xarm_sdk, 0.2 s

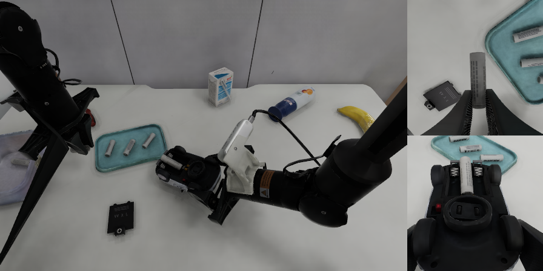R 243 -24 68, 45 75 -49, 87 -48 8, 80. L 280 215 126, -3 -7 -100, 95 -31 0, 12. Camera 3 -15 465, 66 -2 -75, -2 -100 1
right.set_servo_cartesian([242.6, -24.0, 67.8, 170.7, -60.4, 69.4])
right.set_gripper_position(679)
left.set_servo_cartesian([280.1, 214.6, 125.7, -179.9, 4.6, 71.9])
left.set_gripper_position(106)

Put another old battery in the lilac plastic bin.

right.set_servo_cartesian([242.6, -24.0, 67.8, 170.8, -60.4, 69.3])
right.set_gripper_position(328)
left.set_servo_cartesian([284.2, 293.1, 125.9, -178.6, 1.8, 74.9])
left.set_gripper_position(0)
